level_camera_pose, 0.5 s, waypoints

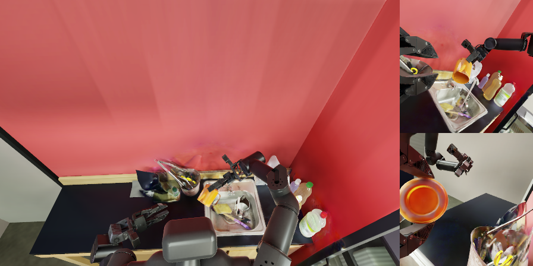R 24 1027 491, -84 37 -39, 21 89 39, 83. L -211 987 374, 83 20 52, 13 84 -53, 32. Camera 1286, -2 73 68, 100 3 0
R506757373416537461521589539083 L447747344583520552513584447032

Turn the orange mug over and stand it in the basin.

R500740356402504478508598483061 L471727335598518505483598493031
